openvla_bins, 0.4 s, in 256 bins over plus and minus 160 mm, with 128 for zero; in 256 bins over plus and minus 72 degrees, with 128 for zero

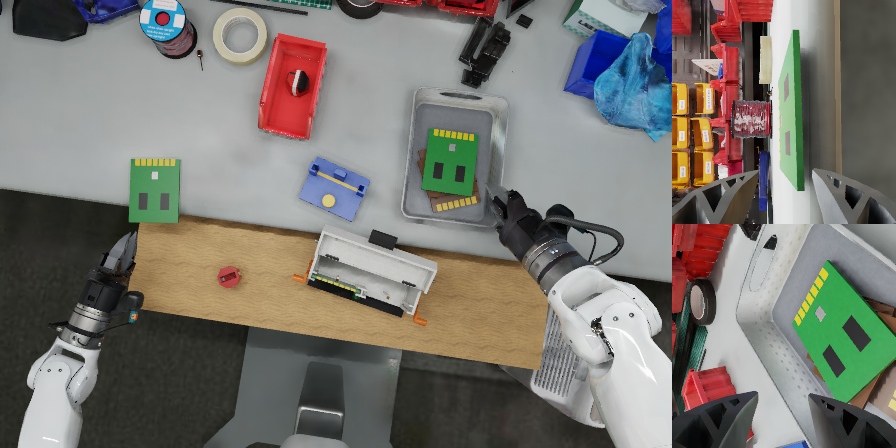R 263 -53 848, -35 -64 68, 30 61 73, 23. L -415 20 990, 35 -92 15, -3 15 99, 27. Camera 1004, 0 -6 -100

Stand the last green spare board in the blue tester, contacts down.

128 128 128 128 128 128 79 136 108 135 136 131 128 85
